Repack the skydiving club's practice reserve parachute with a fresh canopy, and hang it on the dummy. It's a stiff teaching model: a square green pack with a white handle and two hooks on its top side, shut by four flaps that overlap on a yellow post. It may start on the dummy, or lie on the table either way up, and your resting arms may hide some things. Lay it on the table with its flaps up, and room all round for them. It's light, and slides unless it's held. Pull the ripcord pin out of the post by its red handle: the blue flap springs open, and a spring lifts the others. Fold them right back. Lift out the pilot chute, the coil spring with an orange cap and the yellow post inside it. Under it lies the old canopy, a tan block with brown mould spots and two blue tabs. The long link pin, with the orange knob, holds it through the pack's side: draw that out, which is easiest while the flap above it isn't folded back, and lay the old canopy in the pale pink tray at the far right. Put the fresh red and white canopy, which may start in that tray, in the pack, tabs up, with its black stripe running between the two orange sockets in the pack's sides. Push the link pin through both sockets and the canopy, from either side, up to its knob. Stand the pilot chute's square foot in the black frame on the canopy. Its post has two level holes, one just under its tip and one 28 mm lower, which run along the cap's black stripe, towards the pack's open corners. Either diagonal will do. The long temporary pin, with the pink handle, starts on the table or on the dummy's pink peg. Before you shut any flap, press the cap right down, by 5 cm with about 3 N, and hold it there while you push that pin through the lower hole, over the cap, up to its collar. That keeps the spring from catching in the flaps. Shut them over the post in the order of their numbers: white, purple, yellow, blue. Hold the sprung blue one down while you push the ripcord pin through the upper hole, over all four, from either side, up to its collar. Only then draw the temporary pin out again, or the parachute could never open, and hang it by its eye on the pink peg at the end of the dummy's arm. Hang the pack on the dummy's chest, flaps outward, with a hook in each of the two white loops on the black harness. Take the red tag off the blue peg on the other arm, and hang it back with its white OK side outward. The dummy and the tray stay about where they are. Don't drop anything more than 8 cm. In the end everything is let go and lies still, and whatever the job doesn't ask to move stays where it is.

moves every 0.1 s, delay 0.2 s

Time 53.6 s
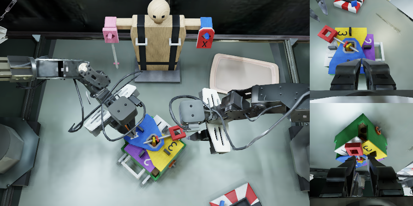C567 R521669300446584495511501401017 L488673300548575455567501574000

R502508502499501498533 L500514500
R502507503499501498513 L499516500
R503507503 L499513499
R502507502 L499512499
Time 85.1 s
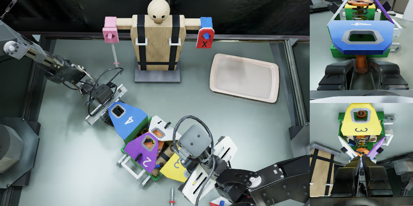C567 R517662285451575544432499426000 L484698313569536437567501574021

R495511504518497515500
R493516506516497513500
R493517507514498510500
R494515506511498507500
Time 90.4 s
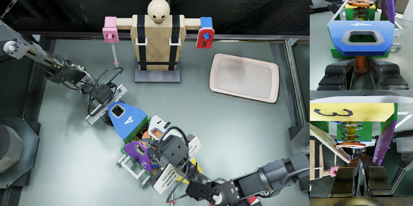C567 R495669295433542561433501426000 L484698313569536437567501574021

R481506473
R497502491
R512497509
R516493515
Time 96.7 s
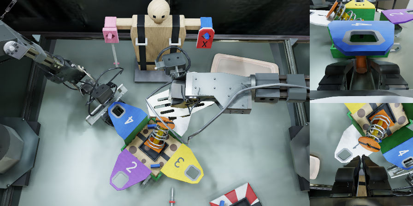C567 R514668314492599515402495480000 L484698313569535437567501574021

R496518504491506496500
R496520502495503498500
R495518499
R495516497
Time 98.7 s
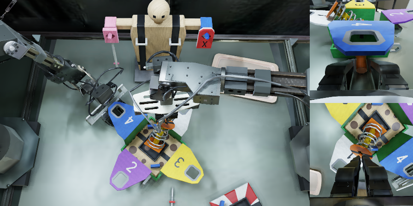C567 R508670310501600500400501491000 L484698313569535437567501574021

R492496488
R493497489
R492496489
R493497488
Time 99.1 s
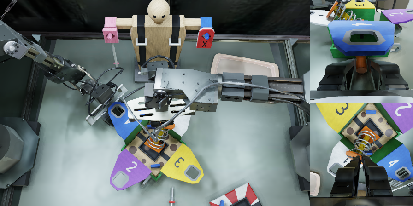C567 R506668306501600500400501491000 L484698313569535437567501574021

R493497488
R493497489
R493497489
R495498492
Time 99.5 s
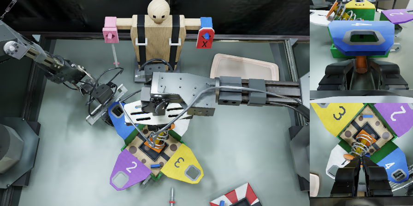C567 R504668303501600500400501491000 L484698313569535437567501574021

R497499495
R497499496
R498499497
R497499496
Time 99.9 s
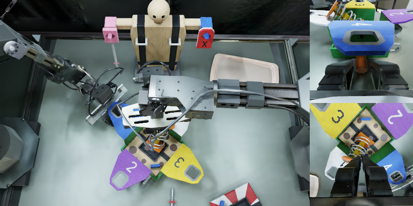C567 R503667302501600500400501491000 L484698313569535437567501574021

R497499497
R497499497
R498498497
R498498496
R498498496
R498498496
R498499496
R498498496
R498498497
R498499499
R498499500
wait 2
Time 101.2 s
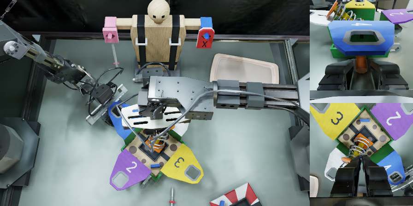C567 R503667301501600499400501491000 L484698313569535437567501574021

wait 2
R508501513
R516502526
R516500525
R518498532
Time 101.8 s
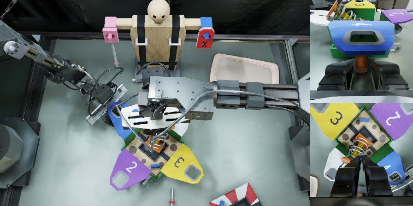C567 R503668301501600499400501490000 L484698313569535437567501574021

R521502532
R520509530
R517515526
R511518515
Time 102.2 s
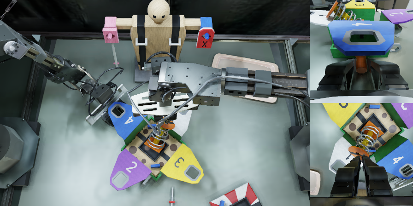C567 R509670311501600499400501490000 L484698313569535437567501574021

R507518507
R504514502
R502511499
R501508496
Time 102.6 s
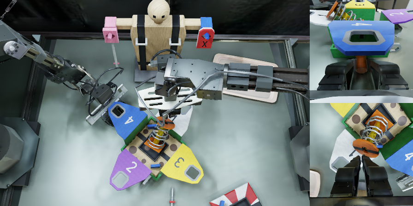C567 R511676315500600499400500491000 L484698313569535437567501574021

R501507495
R500506492
R499504492
R498503493
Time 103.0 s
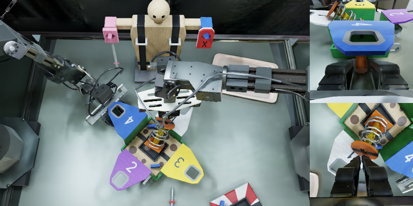C567 R510677314499600500400499491000 L484698313569535437567501574021

R498500493
R498501493
R498501493
R497500494
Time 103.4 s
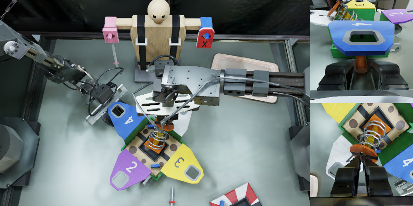C567 R509677312500600499400500491000 L484698313569535437567501574021

R497500493
R498501495
R500502496
R501503498
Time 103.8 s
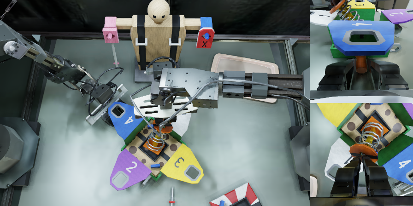C567 R508677310500600499400499492000 L484698313569535437567501574021

R501502498
R501503498
R501502498
R501503498
R501503498
R501502499
R501502498
hold
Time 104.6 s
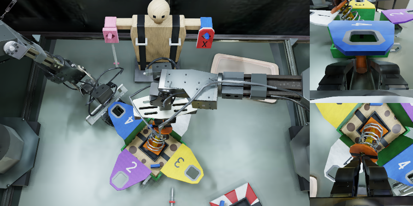C567 R508677310500600500400500491000 L484698313569535437567501574021

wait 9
R498499497
R497497495
R495496493
R495496492
R494496493
R494496494
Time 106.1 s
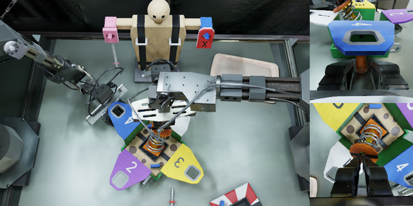C567 R507677308501600500400500491000 L484698313569535437567501574021

R494495493
R494496494
R494496495
R495496496
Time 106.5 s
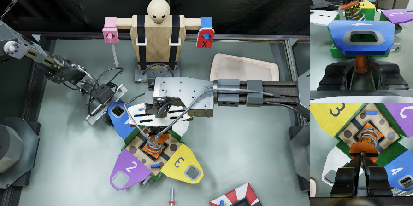C567 R505676305501600500400501491000 L484698313569535437567501574021

R495497496
R494497497
R495497499
R495497500
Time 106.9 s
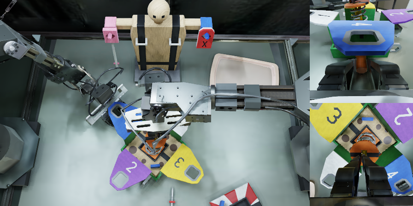C567 R504676302501600499400501490000 L484698313569535437567501574021

R496498501
R497497500
R498498501
R498497501
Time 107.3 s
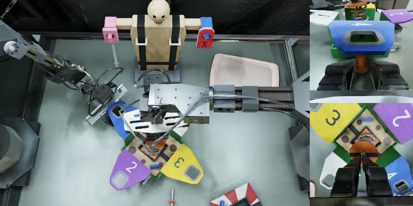C567 R503676301501600499400501491000 L484698313569535437567501574021

R498491502
R497485501
R497480502
R498476504
R498481505
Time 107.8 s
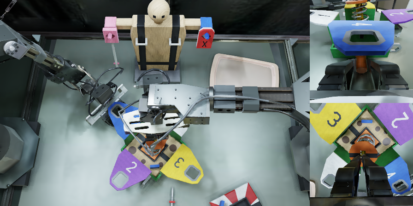C567 R503674300502600499400502490000 L484698313569535437567501574021

R497486506501501503500
R497489506501501503500
R498490505501501503500
R498490505501501503500
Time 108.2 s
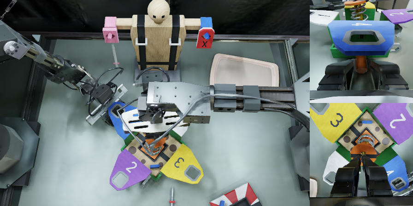C567 R503671300502600499401502490000 L484698313569535437567501574021

R498489506501501503500
R499489506
R499489507
R499489507
R499489507
R499490507
R499489507
R499489507
R499491506
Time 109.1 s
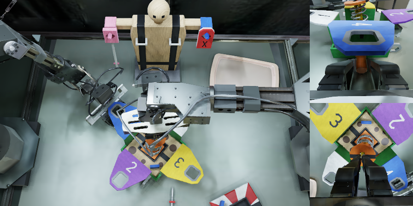C567 R503671300502600499401502490000 L484698313569535437567501574020

R499494505
R499497504
R499497504
R500497504
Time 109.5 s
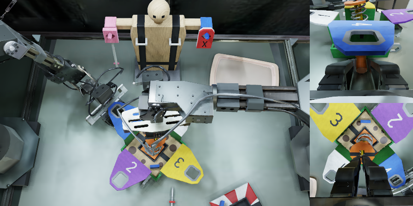C567 R503669300500600500401500490000 L484698313569535437567501574020

R499498504
R500498504
R500498504
R500498504
R499497504
R499498504
R500498503
R499498502
R500499502
R499498502500501500532
R500499502500501500532
R499499502500501500523
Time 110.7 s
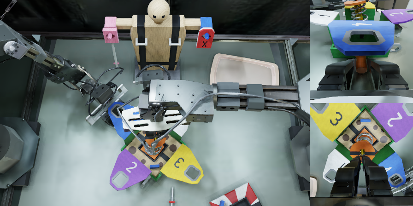C567 R503669300500600500400500490005 L484698313569535437567501574020

R499499502
R499499502
hold
hold
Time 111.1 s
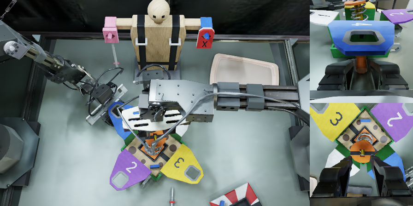C567 R503669300500600500400500491032 L484698313569535437567501574020

R500500502
R499499502
R500502502497498503500
R500504500494495506500
R501506500492493508500
R502508499492493508500
R501511498494495506500
R501514497495496504500
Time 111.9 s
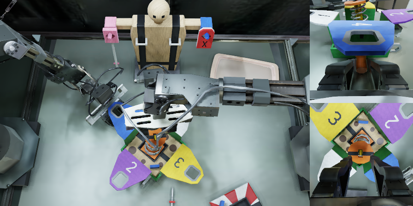C567 R502670300492599493401492485032 L484698313569535437567501574020

R501516496497497502500
R501517498
R501518498
R501517498
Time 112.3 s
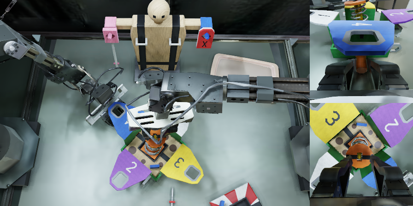C567 R502673300487599489403485482032 L484698313569535437567501574020

R501518497
R502517498
R503518497499499497500
R503520496499499497500
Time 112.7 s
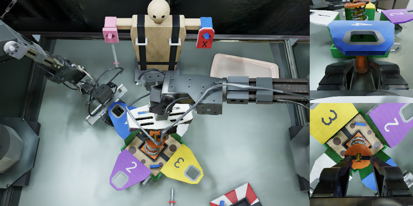C567 R501675300485598489403483482032 L484698313569535437567501574020

R503522497499499497500
R503522496499499497500
R503519496500499497500
R504516497500499497500
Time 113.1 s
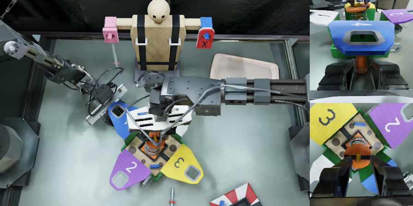C567 R500677300485598488403483483032 L484698313569535437567501574020

R504514497500499497500
R504515497499498496500
R505514497499498496500
R504513497499499497500
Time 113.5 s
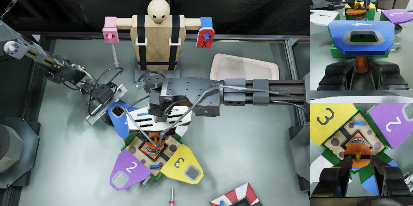C567 R500678300485598489403483483032 L484698313569535437567501574020

R503511497
R503512497
R503512497500499497500
R504512497500499497500
R503512498
R503511496
R504511496499499497500
R503512496499499497500
R503512496499499497500
R503511496
R503512497
R503512497
R503509497
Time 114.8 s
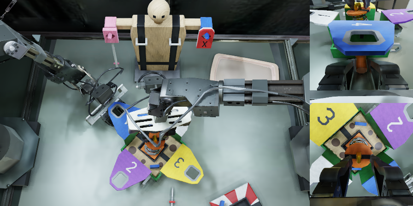C567 R501679300486598489403484483032 L484698313569535437567501574020

R503508497
R503508497
R503508497
R502508497
R503508497
R503508497
R504511496
R504513495
R504513495
R504512495
